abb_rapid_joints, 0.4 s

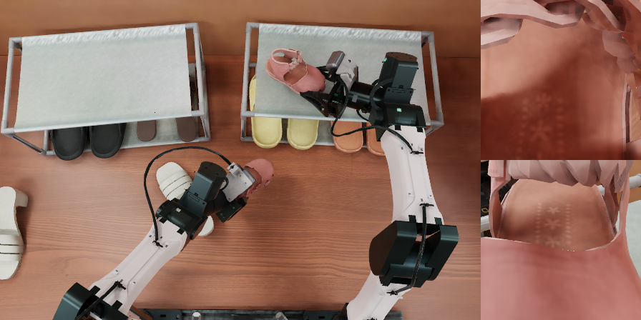R joints -4 122 109 -29 -58 -38, 543 -153 253, 46 82 -35, 87 -49 1, 64. L joints -31 92 52 -14 13 17, 325 16 95, 38 -50 -78, -78 -62 2, 56. Camera 152 6 969, 28 0 -96, 1 -100 0
T_ROB_R: MoveAbsJ [-4.4,121.9,108.7,-28.9,-58.2,-38.4], vmax, fine, tool0;
T_ROB_R: g_MoveTo 63.7;
T_ROB_L: MoveAbsJ [-30.7,92.2,52.4,-13.9,13.4,17.2], vmax, fine, tool0;
T_ROB_L: g_MoveTo 56.2;

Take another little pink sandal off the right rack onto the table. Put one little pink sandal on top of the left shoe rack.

T_ROB_R: MoveAbsJ [-5.9,112.7,93.0,-30.0,-67.0,-49.1], vmax, fine, tool0;
T_ROB_R: g_MoveTo 47.9;
T_ROB_L: MoveAbsJ [-25.5,84.0,56.9,-25.7,11.9,15.5], vmax, fine, tool0;
T_ROB_L: g_MoveTo 40.1;
